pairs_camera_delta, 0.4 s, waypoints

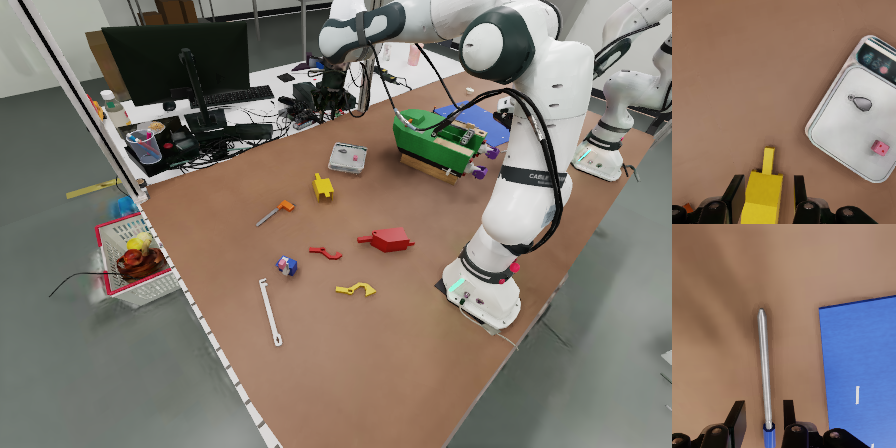R 844 -411 1360, 34 48 81, -40 -70 59, 30. L -32 -385 1032, -19 62 76, 92 -17 36, 38. Camera 752, 7 -67 -74

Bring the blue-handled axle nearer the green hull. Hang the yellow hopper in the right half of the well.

R: position x=+0 y=+0 z=+0 rotation rx=-0.1 ry=-0.1 rz=+0.0 grip=-1 | L: position x=-37 y=+134 z=+77 rotation rx=-4.0 ry=+9.1 rz=-0.4 grip=+1
